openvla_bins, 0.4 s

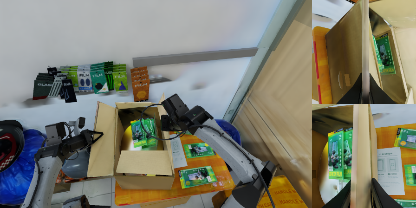R 50 94 717, -26 18 95, 97 6 25, 23. L -266 145 732, 64 -16 75, 63 -44 -64, 6. Camera 873, 1 -68 -74

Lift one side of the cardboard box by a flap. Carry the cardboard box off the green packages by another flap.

129 129 128 128 127 126 140 128 130 129 127 127 128 139
